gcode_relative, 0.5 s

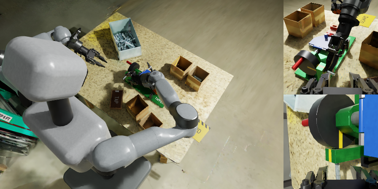R 496 165 89, 0 81 -59, -1 -59 -81, 45. L 414 266 227, 35 -73 -59, -90 -43 0, 39. Camera -47 -406 1143, 41 33 -85, 63 -77 0

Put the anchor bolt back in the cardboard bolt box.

T1 G91 G1 X-0.5 Y0.8 Z0.4 A0.3 B0.2 C-0.1 S45.8
T2 G91 G1 X0.0 Y0.0 Z0.0 A0.0 B0.0 C0.0 S39.5
